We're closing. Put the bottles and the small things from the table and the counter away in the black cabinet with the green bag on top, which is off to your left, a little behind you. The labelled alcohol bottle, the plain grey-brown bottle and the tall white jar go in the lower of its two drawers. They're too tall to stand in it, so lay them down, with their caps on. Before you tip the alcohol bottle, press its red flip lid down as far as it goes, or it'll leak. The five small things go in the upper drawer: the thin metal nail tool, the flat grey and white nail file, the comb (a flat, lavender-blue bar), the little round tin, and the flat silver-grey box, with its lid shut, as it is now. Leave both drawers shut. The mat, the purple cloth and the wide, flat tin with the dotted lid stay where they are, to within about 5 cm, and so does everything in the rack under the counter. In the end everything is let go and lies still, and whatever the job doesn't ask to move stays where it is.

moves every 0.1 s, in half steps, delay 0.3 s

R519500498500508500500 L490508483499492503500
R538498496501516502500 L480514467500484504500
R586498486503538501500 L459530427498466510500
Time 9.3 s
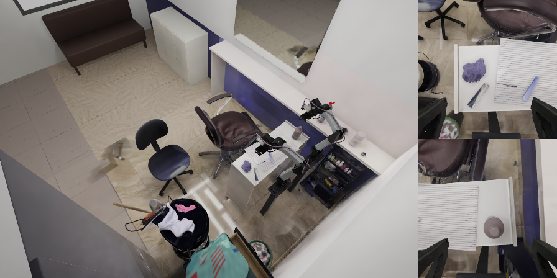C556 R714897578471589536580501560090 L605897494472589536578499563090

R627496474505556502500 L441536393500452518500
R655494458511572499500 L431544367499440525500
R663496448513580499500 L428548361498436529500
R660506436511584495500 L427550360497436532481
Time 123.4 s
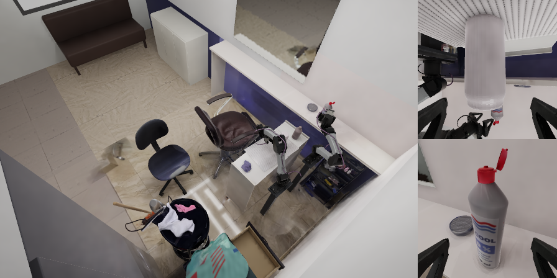C556 R765887582545515588589500454089 L664940556585548522475500597089

hold
R504502509 L510504502
R509504518 L519508502
R516510543 L540520505
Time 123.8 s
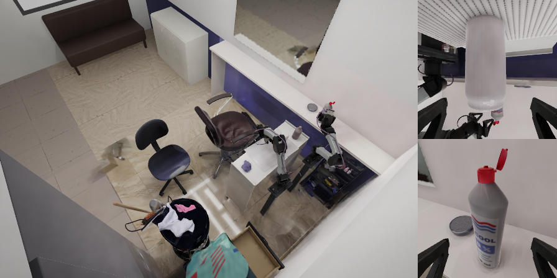C556 R765887582545515588589500454089 L664941555585548522475500597089

R523514562 L560528505
R525516577 L572530512
R525514581502494499500 L573520523507496501500
R521506577505492497500 L564510532511494504500
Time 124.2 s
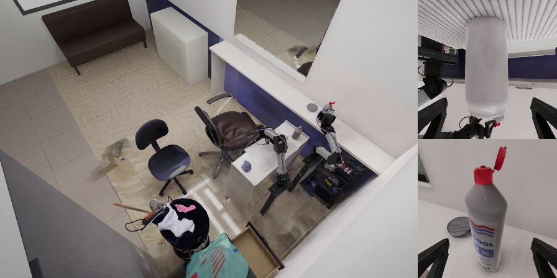C556 R768888586547516587588500452089 L668945555586548520476502597089

R520496570508492498500 L554504534512492503500
R513486551510492498500 L537494531512492503500
R509476533513494499500 L524492524511494504500
R501468517513494499500 L510486517509494505500
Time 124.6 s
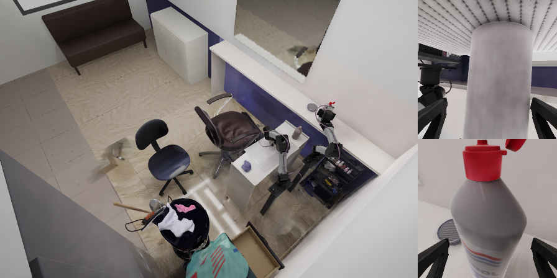C556 R773894597547521586588498452089 L679952556586547518478505597089

R499468512512496497500 L503484512509496505500
R499472507510496498500 L499484507507496506500
R501476506507498497500 L498484505507496506500
R500480504505498497500 L498484505507496506500
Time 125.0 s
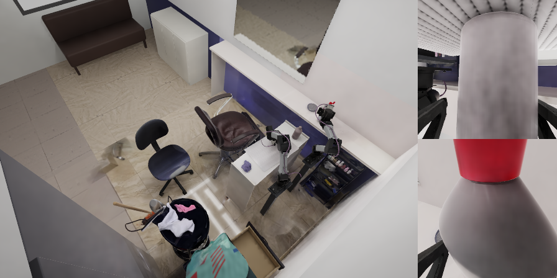C556 R774895602546520587588499453089 L684953558586547520476503597089

R500480504 L498484505507496506500
R500482504 L498484505506498504500
R501488502 L498488505506498504500
R501496502 L499496503
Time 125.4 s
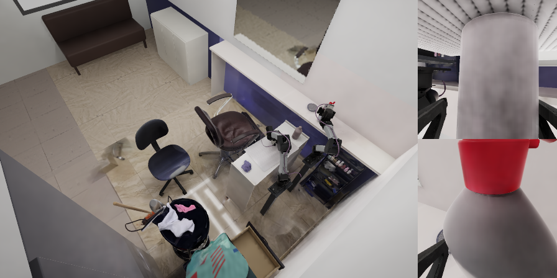C556 R774894602545518587589499454089 L684953558586547520475503597089

hold
hold
R500502500500500500460 L500500500500502500460
R499502498500500500460 L500500500499502498460
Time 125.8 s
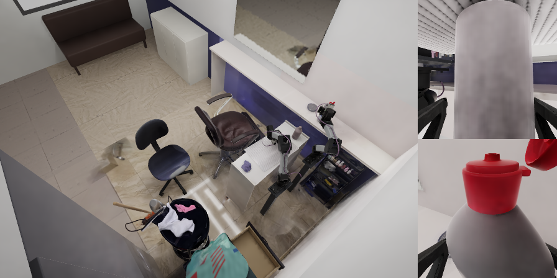C556 R775891603545516588589500454089 L683951559585548523474499597089

R499502498500500500460 L500500500497502499460
R499502498500500500460 L501500497497500499460
R499502498500500500460 L502500499497500499460
R499502498500500500460 L500500500499500498460
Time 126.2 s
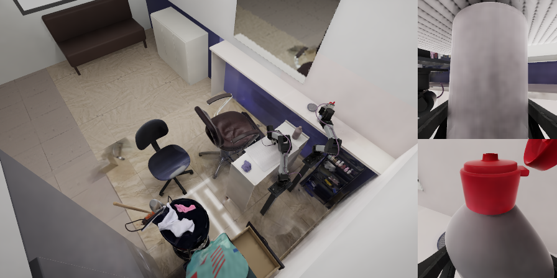C556 R775892603545516588589500454066 L683951559585548523474499597071

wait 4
R500490500 L500488500
R500478500 L501476502
R479452503501490502490 L484446494500498504490
R459428506503480501490 L466418489502494508490
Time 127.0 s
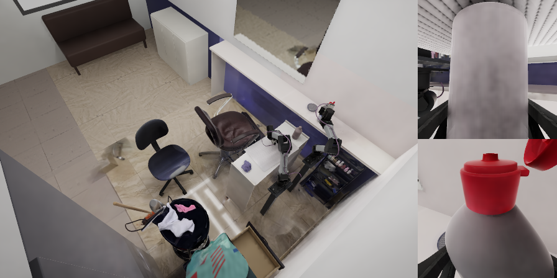C556 R775892603545516588589500454066 L683951559585548523474500597071

R406416511511456499490 L415406460499486521490
R359408515519436498490 L366404435496476533490
R319420510523418498490 L326432403489470543490
R304428502525410497490 L316464377481470549490
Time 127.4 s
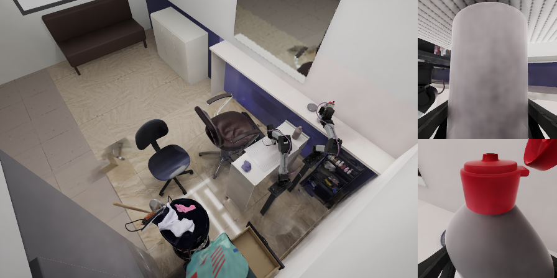C556 R772890603541520589591498458066 L682946557584550522473503596071

R302438487526408499490 L328498346470476549490
R302450478526406499490 L340516328462482547490
R305466466524406500490 L353522310459486544490
R305478457522404501490 L363520302459490539490
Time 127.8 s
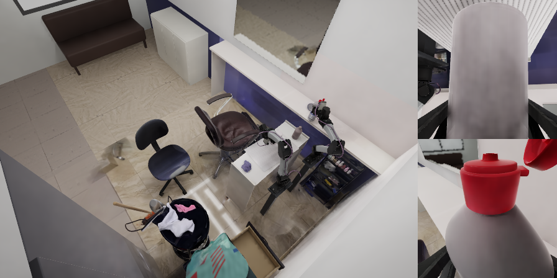C556 R745887605503520598600499498066 L654932546567565535456497590071

R310488448521404501490 L379518290457496536490
R314498442519404502490 L392514284455500532490
R318506429517406503490 L407514274454504524490
R324508417515406504490 L420514268454506519490
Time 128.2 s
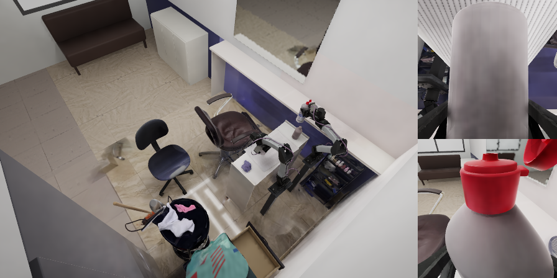C556 R712891599451519585587499550066 L624934517545584531442501581071

R331508405516406506490 L434514261455508512490
R341510396515406508490 L447514260455512508490
R351514385514406511490 L460514260458514504490
R357516375513406514490 L467516261461516501490
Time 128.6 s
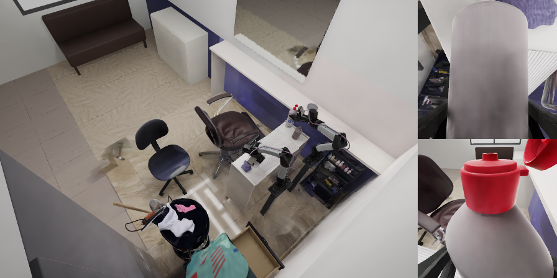C556 R687900590422524557559501581066 L608935489533592520435507576071

R369516363512408516490 L474522262465518496490
R378514354510408517490 L475530264469518495490
R398518358510416522490 L476536266470518497490
R412520369511422524490 L474540267472518502490
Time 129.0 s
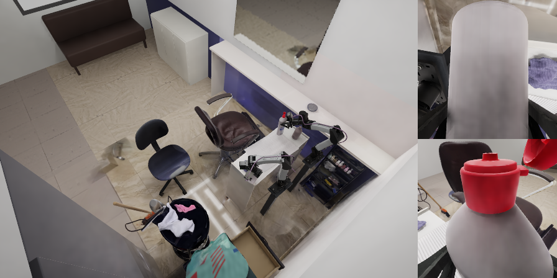C556 R664910573405526515517504598066 L598937453527596507431515571071

R440524409512444525490 L478544265471518505490
R462530443514462524490 L480548264470518507490
R481518474514478524490 L486552263468518508490
R491514485512486521490 L490554264465516510490
